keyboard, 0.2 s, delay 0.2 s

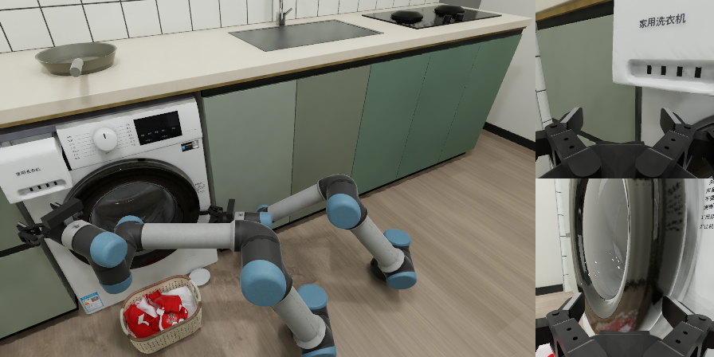R -286 920 976, -100 0 3, 3 0 100, 85. L -628 614 670, -89 2 46, 46 2 89, 85. Camera 1295, 0 59 81, 100 0 0

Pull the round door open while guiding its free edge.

R> d7 s14 q1 L> d50 r13 w20 k1 q5 l7
